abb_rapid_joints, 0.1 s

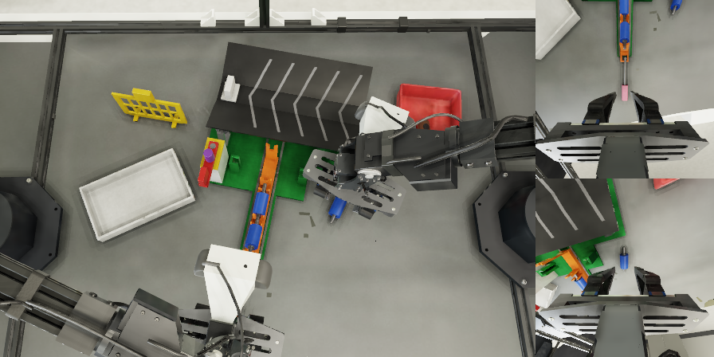R joints -7 9 27 -1 57 110, 43 -127 60, 0 0 -100, -45 -89 0, 43. L joints -27 22 -4 15 78 -108, -149 55 110, 25 -4 -97, -20 -98 -1, 39. Camera -146 -1 780, 30 0 -95, -1 -100 0
T_ROB_R: MoveAbsJ [-6.7,8.7,26.7,-0.6,56.7,109.9], vmax, fine, tool0;
T_ROB_R: g_MoveTo 43.2;
T_ROB_L: MoveAbsJ [-27.3,21.5,-4.4,14.8,77.9,-108.4], vmax, fine, tool0;
T_ROB_L: g_MoveTo 38.7;

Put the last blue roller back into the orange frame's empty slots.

T_ROB_R: MoveAbsJ [-6.7,8.7,26.6,-0.6,56.7,109.9], vmax, fine, tool0;
T_ROB_R: g_MoveTo 44.3;
T_ROB_L: MoveAbsJ [-32.2,25.1,-6.4,20.3,79.7,-114.2], vmax, fine, tool0;
T_ROB_L: g_MoveTo 39.5;
